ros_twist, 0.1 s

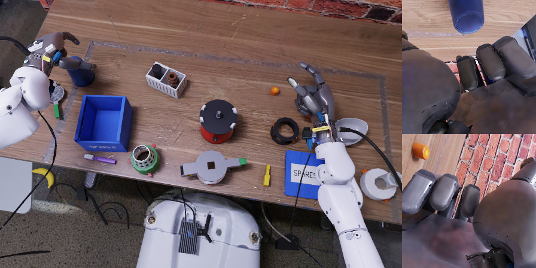R 659 -186 140, 46 89 8, -80 37 47, 95, tips -64 -111 232, -68 -224 231, -20 -138 138, 3 -141 131, 16 -149 122. L 629 435 125, 27 -21 -94, 65 76 2, 88, tips -81 123 214, -85 226 212, -36 150 119, -14 155 117, 2 161 108. Camera 187 0 810, 36 6 -93, 17 -99 0

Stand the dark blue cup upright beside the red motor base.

right_twist: {linear: {x: 0.000, y: 0.000, z: 0.000}, angular: {x: 0.00, y: 0.00, z: 0.00}}
right_gripper: {position: 0.095}
right_thumb: {thumb_x: 0.000, thumb_y: 0.000, thumb_z: 0.000}
right_index: {index_x: 0.000, index_y: 0.000, index_z: 0.000}
right_middle: {middle_x: 0.000, middle_y: 0.000, middle_z: 0.000}
right_ring: {ring_x: 0.000, ring_y: 0.000, ring_z: 0.000}
right_little: {little_x: 0.000, little_y: 0.000, little_z: 0.000}
left_twist: {linear: {x: -0.010, y: 0.098, z: 0.011}, angular: {x: 0.17, y: 0.13, z: -0.11}}
left_gripper: {position: 0.081}
left_thumb: {thumb_x: 0.005, thumb_y: 0.014, thumb_z: 0.002}
left_index: {index_x: 0.008, index_y: -0.016, index_z: 0.004}
left_middle: {middle_x: 0.000, middle_y: 0.000, middle_z: 0.000}
left_ring: {ring_x: 0.000, ring_y: 0.000, ring_z: 0.000}
left_little: {little_x: 0.000, little_y: 0.000, little_z: 0.000}
